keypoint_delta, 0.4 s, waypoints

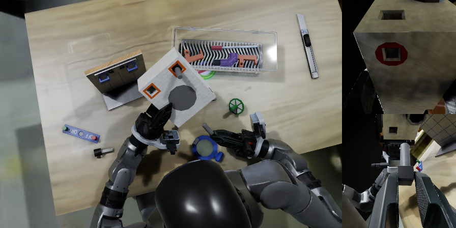R 110 817 84, -95 -19 24, 0 77 64, 15. L -6 747 158, 54 -47 70, -14 77 63, 60. Camera 931, 0 99 17, 100 0 0

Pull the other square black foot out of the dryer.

R605482500514603570533575549 L500500500506468474494532526
